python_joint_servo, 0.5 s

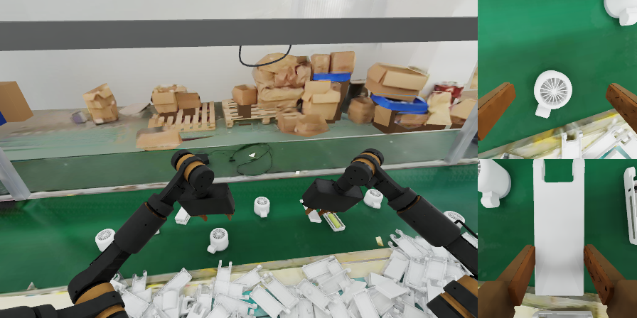R joints 152 -84 44 74 46 -94 -135, 591 -235 103, 28 25 -93, 6 -97 -24, 36. L joints -127 -113 131 -83 -6 106 -45, 556 80 115, 27 -20 -94, -10 -98 17, 72. Base. Camera 54 1 654, 84 1 -54, 1 -100 -1
right.servo_j([2.657, -1.468, 0.769, 1.294, 0.797, -1.632, -2.358])
right.gripper.move(0.036)
left.servo_j([-2.217, -1.967, 2.284, -1.455, -0.100, 1.842, -0.779])
left.gripper.move(0.072)
base.move(0.000, 0.000, 0.000)

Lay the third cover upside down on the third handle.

right.servo_j([2.594, -1.393, 0.693, 1.418, 0.643, -1.654, -2.496])
right.gripper.move(0.026)
left.servo_j([-2.166, -1.941, 2.457, -1.443, -0.014, 1.821, -0.720])
